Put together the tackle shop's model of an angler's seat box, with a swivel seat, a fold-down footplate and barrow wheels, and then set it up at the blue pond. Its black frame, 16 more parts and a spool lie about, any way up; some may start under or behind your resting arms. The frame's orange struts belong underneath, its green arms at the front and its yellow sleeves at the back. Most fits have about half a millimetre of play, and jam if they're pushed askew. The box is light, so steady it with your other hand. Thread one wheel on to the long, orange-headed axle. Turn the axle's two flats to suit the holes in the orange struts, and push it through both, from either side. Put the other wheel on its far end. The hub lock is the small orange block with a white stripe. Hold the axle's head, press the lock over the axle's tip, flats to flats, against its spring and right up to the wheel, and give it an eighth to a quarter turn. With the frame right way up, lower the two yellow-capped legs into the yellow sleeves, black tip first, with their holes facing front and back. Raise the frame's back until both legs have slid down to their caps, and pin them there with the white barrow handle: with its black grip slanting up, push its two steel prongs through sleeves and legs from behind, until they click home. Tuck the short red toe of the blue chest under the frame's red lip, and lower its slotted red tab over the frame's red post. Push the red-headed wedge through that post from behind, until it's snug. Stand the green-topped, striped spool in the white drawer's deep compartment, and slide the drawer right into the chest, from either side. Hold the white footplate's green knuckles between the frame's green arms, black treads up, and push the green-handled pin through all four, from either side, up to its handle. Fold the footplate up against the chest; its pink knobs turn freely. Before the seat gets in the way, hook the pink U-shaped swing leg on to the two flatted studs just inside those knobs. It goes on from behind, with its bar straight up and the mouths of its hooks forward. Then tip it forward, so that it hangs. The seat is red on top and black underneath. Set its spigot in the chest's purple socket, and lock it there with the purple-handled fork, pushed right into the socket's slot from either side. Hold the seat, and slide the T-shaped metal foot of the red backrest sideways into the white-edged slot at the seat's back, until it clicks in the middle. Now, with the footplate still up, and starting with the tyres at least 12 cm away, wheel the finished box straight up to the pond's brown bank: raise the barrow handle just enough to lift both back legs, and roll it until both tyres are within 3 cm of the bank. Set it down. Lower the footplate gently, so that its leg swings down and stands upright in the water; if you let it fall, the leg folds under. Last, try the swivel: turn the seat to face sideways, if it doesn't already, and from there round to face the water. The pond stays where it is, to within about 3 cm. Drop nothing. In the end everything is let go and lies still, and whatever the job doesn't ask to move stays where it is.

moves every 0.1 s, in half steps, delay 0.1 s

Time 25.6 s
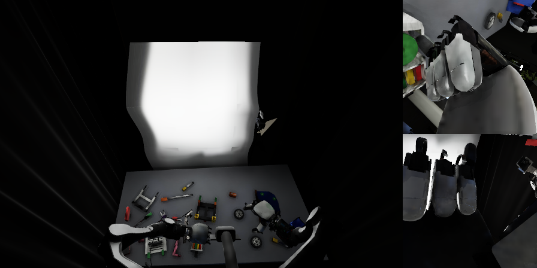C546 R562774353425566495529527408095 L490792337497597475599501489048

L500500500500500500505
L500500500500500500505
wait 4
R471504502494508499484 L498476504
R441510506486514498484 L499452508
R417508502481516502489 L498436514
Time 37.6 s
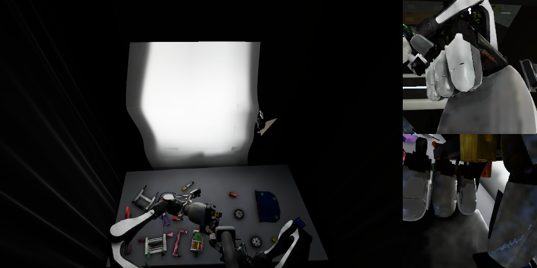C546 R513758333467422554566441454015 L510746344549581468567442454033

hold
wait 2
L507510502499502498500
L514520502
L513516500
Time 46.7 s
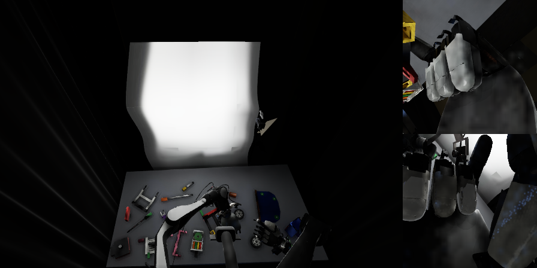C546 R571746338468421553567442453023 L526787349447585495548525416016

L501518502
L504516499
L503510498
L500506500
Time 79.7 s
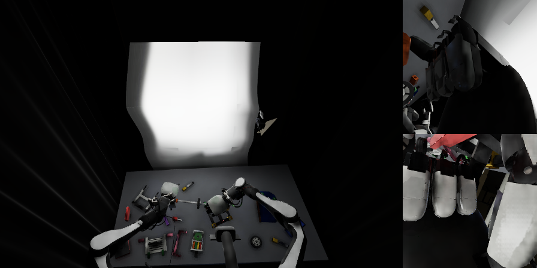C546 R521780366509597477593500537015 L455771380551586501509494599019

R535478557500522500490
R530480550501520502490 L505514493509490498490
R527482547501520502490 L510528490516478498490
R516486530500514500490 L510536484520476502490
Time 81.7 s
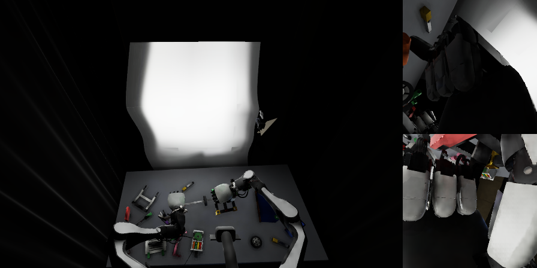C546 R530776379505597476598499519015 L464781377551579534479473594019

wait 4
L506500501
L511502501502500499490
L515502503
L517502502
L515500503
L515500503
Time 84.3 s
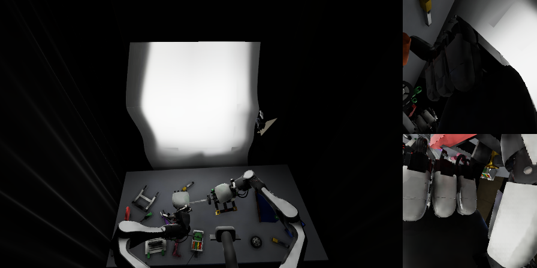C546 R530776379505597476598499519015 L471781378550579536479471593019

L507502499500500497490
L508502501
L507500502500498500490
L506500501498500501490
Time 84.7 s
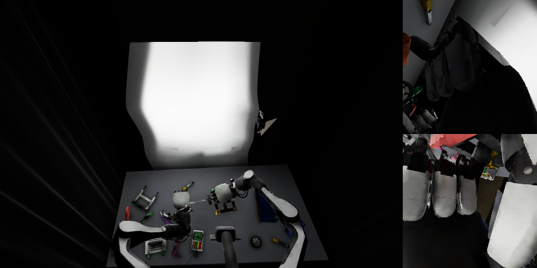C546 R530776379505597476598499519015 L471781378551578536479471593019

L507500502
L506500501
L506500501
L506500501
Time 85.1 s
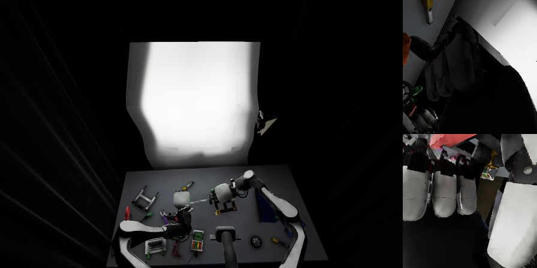C546 R530776379505597476598499519015 L472781378551579535479472594019

hold
hold
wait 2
L510502503502500499490
L521504504502500496490
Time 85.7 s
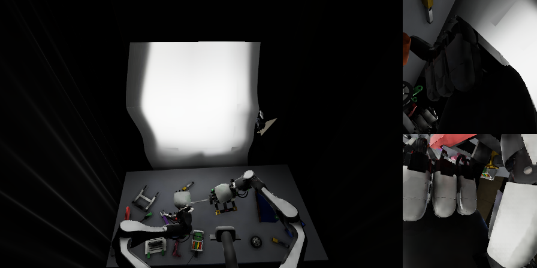C546 R530776379505597476598499519015 L473781379551578535478472593019

L528502503502500499490
L531498501501498502490
L531496504500500503490
L533496507
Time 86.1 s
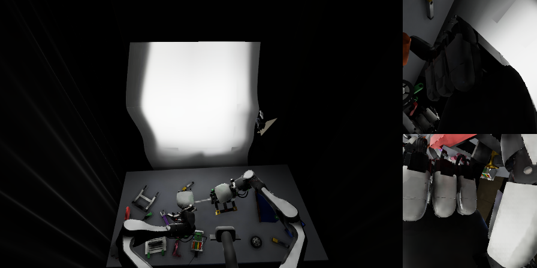C546 R530776379505597476598499519015 L477781379550579536478471593019

L533500510499504498490
L530502509
L521502507500504497490
L520502502502500496490
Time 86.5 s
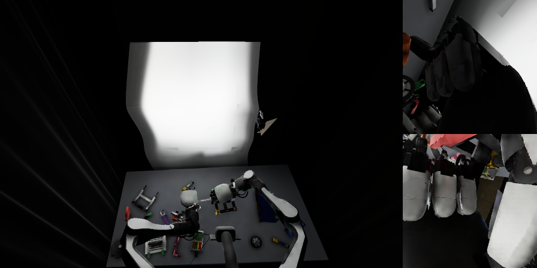C546 R530776379505597476598499519015 L482781381550579535479471594019

L518502501
L520502499
L520500502
L520498502
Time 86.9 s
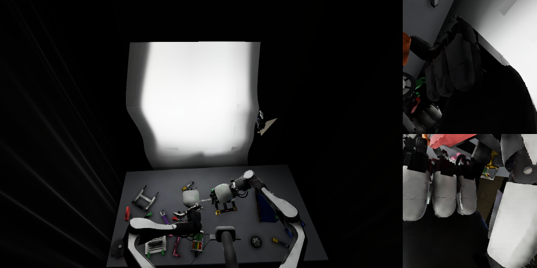C546 R530776379505597476598499519015 L485781381551578536479471593019

L520496502
L517496502498500501490
L511498501
L508498501
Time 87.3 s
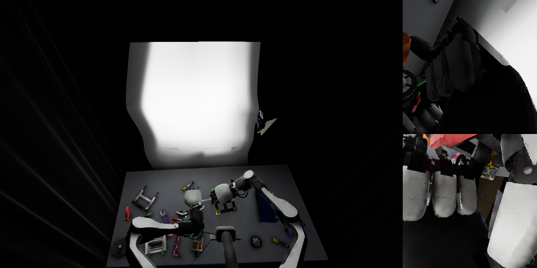C546 R530776379505597476598499519015 L488781381550579535479471593019

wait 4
L503502500
L503506500500500497490
L506502498502496499490
L506498498500496503490
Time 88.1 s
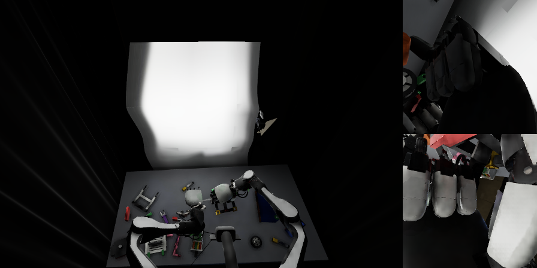C546 R530776379505597476598499519015 L489781382551578536478472593019

L508496501499500506490
L508496504
L505500506500504500490
L501504507
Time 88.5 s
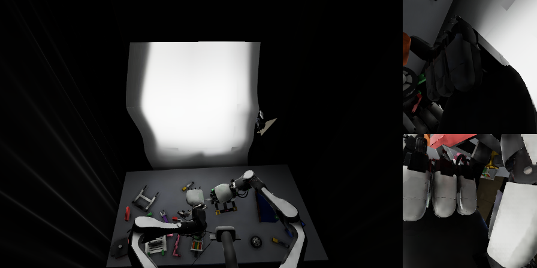C546 R530776379505597476598499519015 L490781382549579536478471593019

L502506503502502496490
L506506498501498494490
L505506496
L506500498498496501490
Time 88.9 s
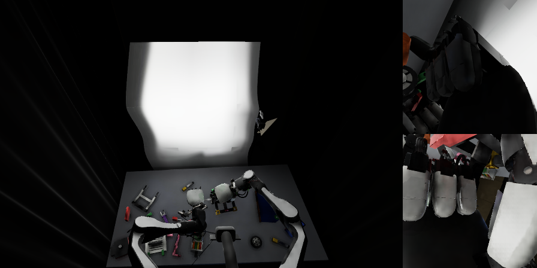C546 R530776379505597476598499519015 L491781382551578536478471593019

L509496498500496503490
L510494500499500506490
L510496503499504506490
L508500504500504500490
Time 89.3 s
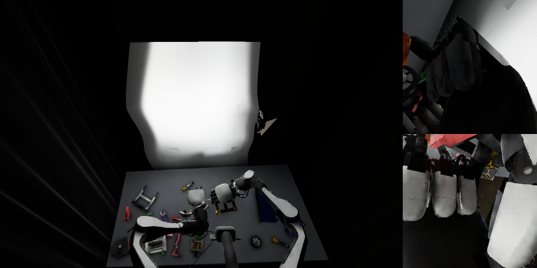C546 R530776379505597476598499519015 L492781382549579537477471593019

L510504503
L510504500
L509502498
L506502498
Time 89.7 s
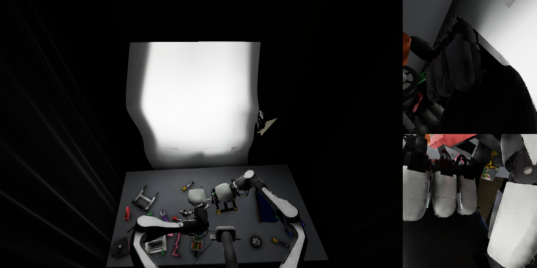C546 R530776380506597477598499518015 L492781383549579536478471593019

L504502499
L504502499
L506502498
L504502499
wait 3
L496500498
L490500497
L483498498
L480498498501498502490
R504502502 L478498497
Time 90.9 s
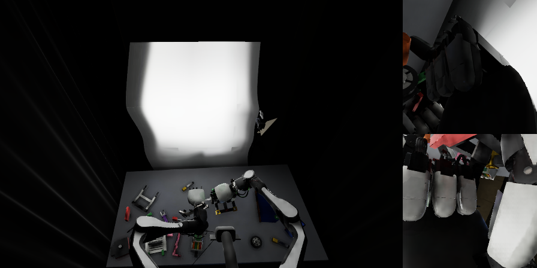C546 R530776379505597475598500519015 L492781383550579536479471593019

R505502503 L479498499
R505502503 L486500498
R505502503 L487500500
R504502502 L488500501
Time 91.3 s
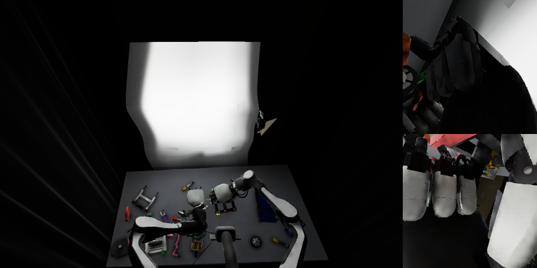C546 R529776379505597475598500519015 L491781382550579536479471593019

L490498500
L490500500
L491500502
L496500501
L496500501
hold
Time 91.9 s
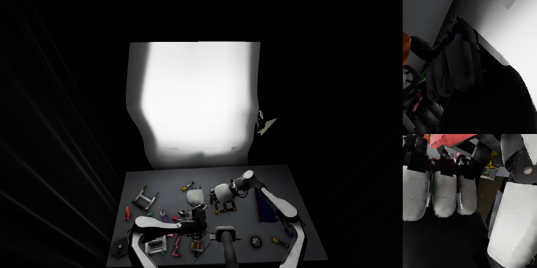C546 R529776379505597476598499519015 L490781382550579536479471593019

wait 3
L503500500
L507502499
L510500500
L510496500
L511496501
L512498503
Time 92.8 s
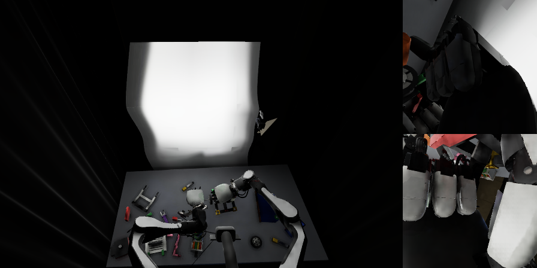C546 R530776379505597476598499519015 L490781382549579536478471593019

L512498503
L511500504
L510500503
L510498503
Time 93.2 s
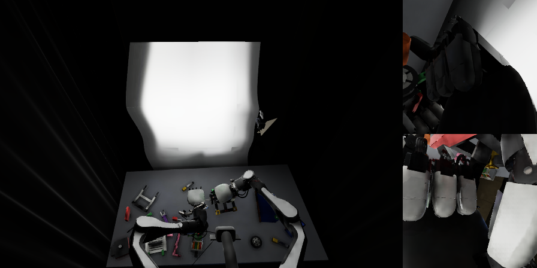C546 R530776379506597476598499519015 L491781382549579536478471593019

L511498501
L511496501
L511496501
L512496503
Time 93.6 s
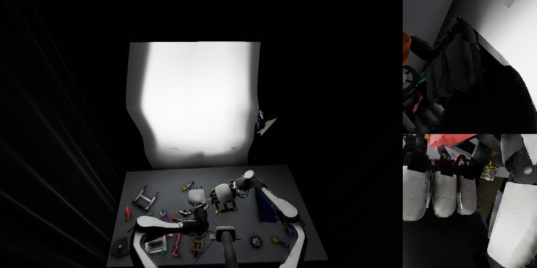C546 R530776379506597476598499519015 L492781382549579536478471593019

L512498503
L511498501
L510496500
L510496500
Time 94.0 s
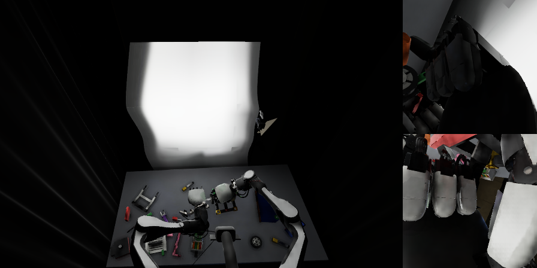C546 R530776380506597476598499518015 L492781383548580537478471593019

L508498501
L508498501
L508498501
L507498502
L506498501
L503498500
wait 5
L492498499
L483500498
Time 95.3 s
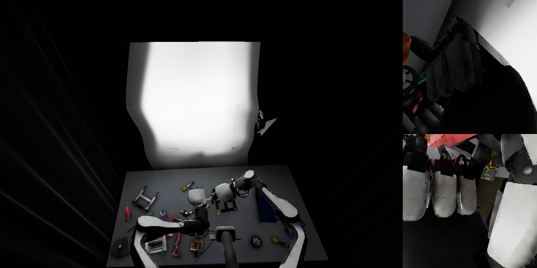C546 R531776380505597476598499518015 L492781383548579537478470593019

L480502498
R503502500 L480506498499500498490
R507502502 L482506499499500498490
R507502502 L482506499499502498490
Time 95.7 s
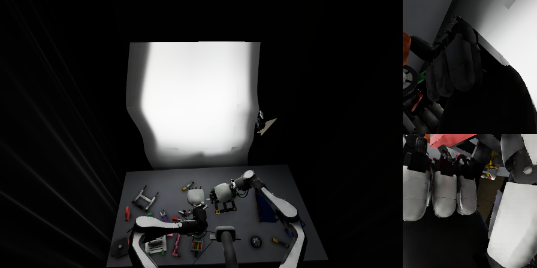C546 R529775379504597476598500519015 L491781383550578537478471593019

R505500503 L489506499
R505500503 L494506499
R504500502 L500506500
L500504500
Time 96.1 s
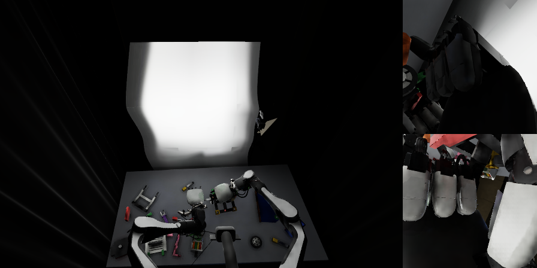C546 R529776379505597476598500519015 L491781383553577536479471593019

L503504500
L501502502
L503504500
L504504502
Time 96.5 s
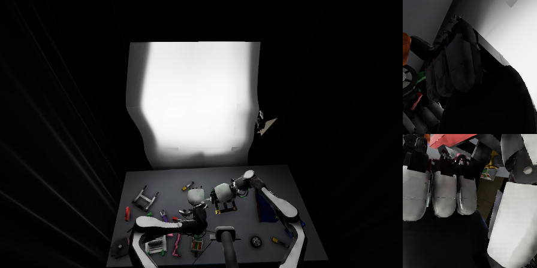C546 R530776379505597476598499518015 L492781383552578536479471593019

hold
L497502500
R496500498 L494502499
R496500498 L494504499
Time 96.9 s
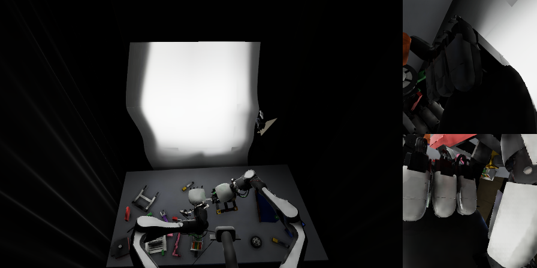C546 R531776380506597476598499518015 L493781383552578536479471593019

L494504499
L494504499
L494504499
L494502499
L496502498
L496502498
L497502500
hold
L500504500
L503504500502500499490
L506502498
L509500498500498500490
L510500500
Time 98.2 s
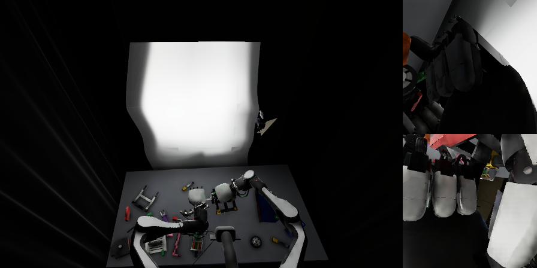C546 R531776380506597476598499518015 L493781383551578537478470593019

L511498501498502501490
L513500500
L514500502500504497490
L516502500
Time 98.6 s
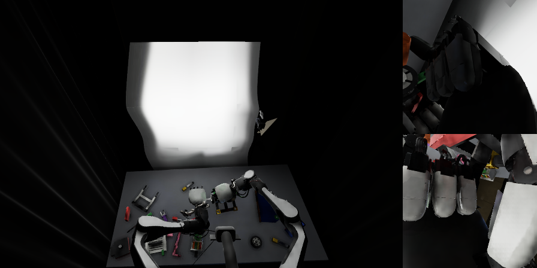C546 R531776380506597476598499518015 L493781384550579537478471593019

L514502499501502494490
L513500497500500497490
L513498500500498500490
L516498500
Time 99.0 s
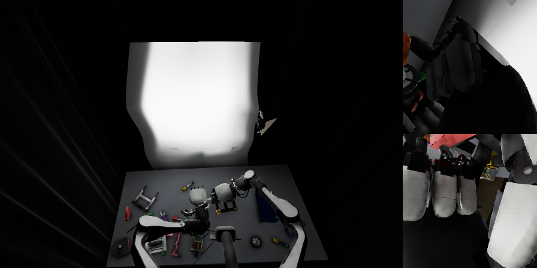C546 R530776380506597476598499518015 L494782384551578537478470593019

L514498502500502497490
L508500501
L506500501
hold
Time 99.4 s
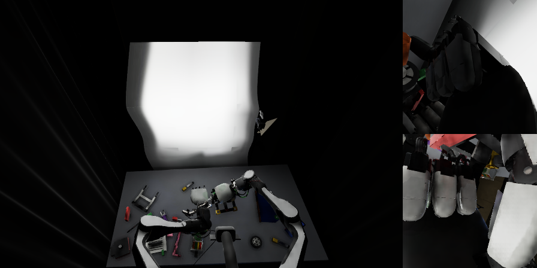C546 R530776379505597476598499518015 L496781384551578537478471593019

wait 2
L503500500
L506502501
L507500499
L510498500500498500490
L508496501498500501490
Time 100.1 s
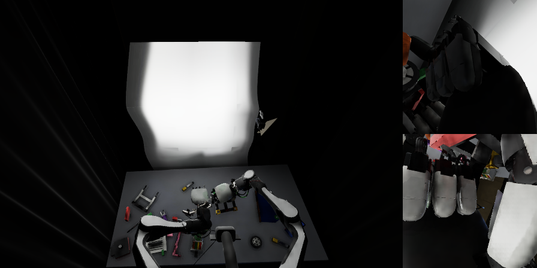C546 R530776380506597476598499518015 L497782384551578537478470593019

L508496501
L504498502500502500490
L501500504
L504500502
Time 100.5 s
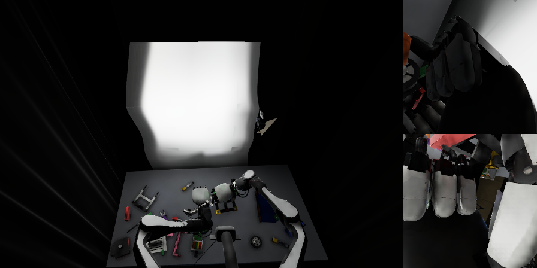C546 R530776379505597476598499518015 L498781384551578536478471593019

L510500500
L509500498
L504500499
hold
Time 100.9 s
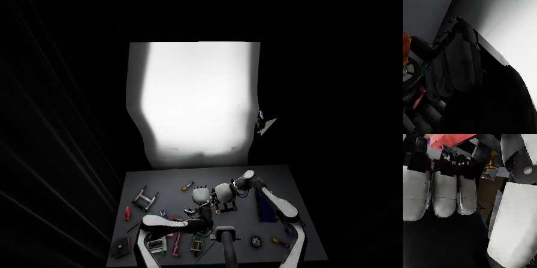C546 R530776379505597476598499518015 L499781384551578537478471593019

hold
L506500501
L508500501499500498490
L510500500500498500490
L510498500
L510498500
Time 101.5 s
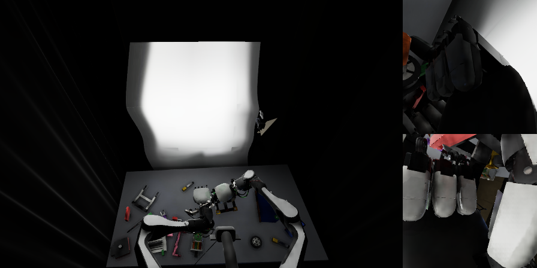C546 R530776379505597476598499518015 L500781385551577537478471593019

L508498501500502503490
L510498503
L511498504499502498490
L511500501
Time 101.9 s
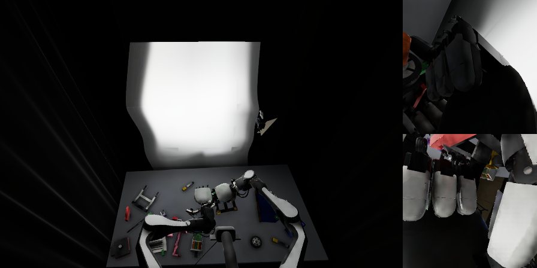C546 R530776380505597476598499518015 L502781385551578537478470593019

L510500500500500500490
L507500499
L504500499
hold
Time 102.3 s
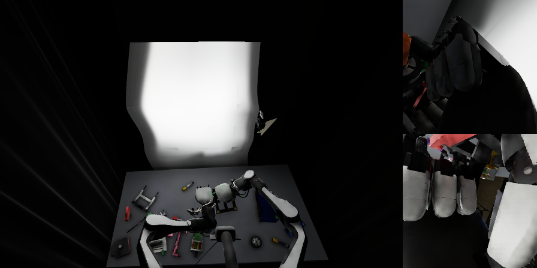C546 R530776379505597476598499518015 L503781385551578536478471593019

hold
R493504491503506500490 L492502496503504500490
R484506480504510499490 L484504492504508499490
R479508473506514498490 L480508488506514498490
R479510473506514498490 L479508489507514499490
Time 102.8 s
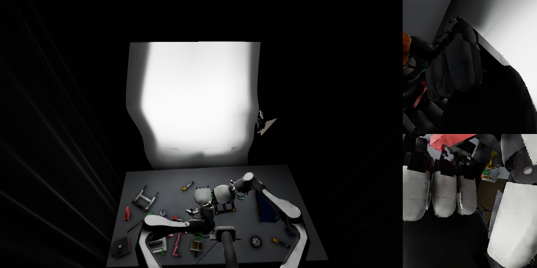C546 R528777378505597478599498514015 L502782384553577536482469593019

R478514472509514498490 L480510488509516498490
R479516471509516498490 L480514488509516498490
R479520471509516498490 L480518488507516499490
R480524472507514499490 L481520489507514499490
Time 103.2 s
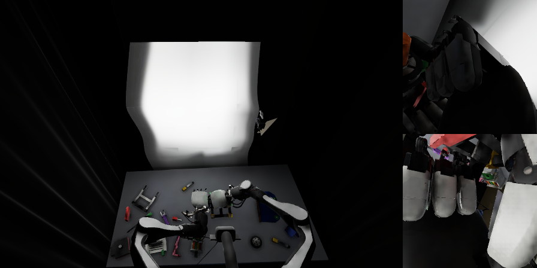C546 R523779373504598483600497504015 L498785382557574535490464593019

R482526474506512498490 L483524488507512499490
R484526477505512496490 L484524490507512499490
R489518486503508498490 L489516493504508499490
R491514489503506500490 L492512496503506500490
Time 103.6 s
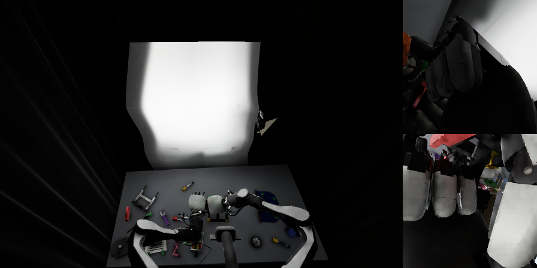C546 R520784368504599486600496496015 L495789380561572533497460592019

R490514490503506500490 L493512498503506500490
R491514489503506498490 L493512495503506500490
R495510494 L495508497
R495510494 L496508498502504499490
